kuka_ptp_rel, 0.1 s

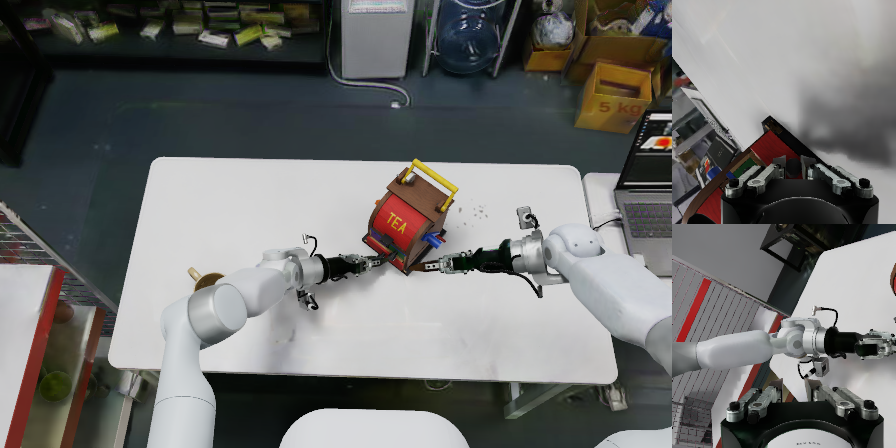R joints 47 37 -110 78 114 -31 -59, 500 -141 284, 3 92 -40, 44 -37 -82, 24. L joints 169 84 -59 -41 23 1 -44, 630 -90 28, 34 -85 -41, 48 53 -70, 17. Camera 48 -13 1338, 46 3 -89, 3 -100 -2

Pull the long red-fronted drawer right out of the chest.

R: GRIP(25.2)
L: PTP_REL {A1 0.09, A2 0.12, A3 -0.03, A4 0.25, A5 -0.02, A6 -0.09, A7 0.02}
L: GRIP(13.5)
